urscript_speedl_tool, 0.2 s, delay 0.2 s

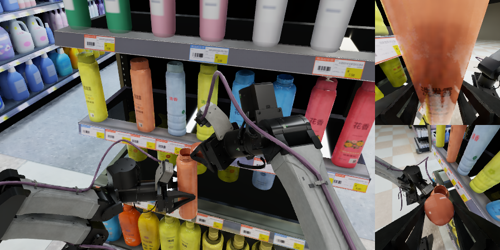R 34 391 492, -63 57 52, 63 -1 78, 48. L 5 558 529, 100 2 9, 9 -1 -100, 59. Camera 765, 0 55 84, 100 0 0

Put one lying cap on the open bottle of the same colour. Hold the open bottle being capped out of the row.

speedl(in_tool([0.013, 0.001, 0.046, 0.00, -0.03, 0.02]), a=5) # right
rq_move(242) # right
speedl(in_tool([0.000, 0.000, 0.000, 0.00, 0.00, 0.00]), a=5) # left
rq_move(202) # left
